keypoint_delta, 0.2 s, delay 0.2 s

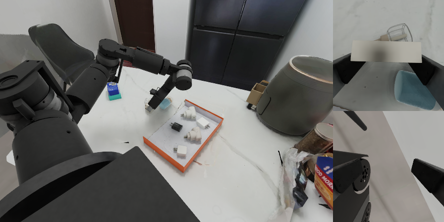R 404 1036 -267, 16 97 17, 69 2 -72, 86. L -68 574 609, -44 87 23, 47 1 88, 76. Base. Head 50 46. Camera 607, 0 72 70, 100 0 0

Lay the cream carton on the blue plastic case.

R500500500500500500500500500 L500464501495498493503499507
